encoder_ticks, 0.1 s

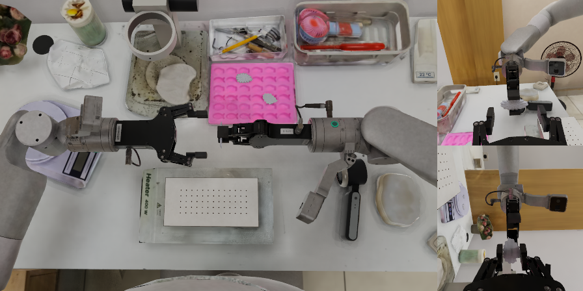R joints 58 61 -92 -105 -42 -37 -30, 321 0 245, 1 100 -1, 0 1 100, 24. L joints -5 42 18 -103 -42 2 -69, 320 47 250, 0 -100 1, -100 0 0, 62. Camera 146 -9 878, 24 4 -97, 0 -100 -4
2711,2746,1007,856,1566,1629,1706,24,1992,2521,2257,880,1571,2068,1265,62

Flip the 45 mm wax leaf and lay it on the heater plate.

2710,2748,1009,853,1564,1630,1703,17,1977,2541,2283,882,1559,2057,1278,61
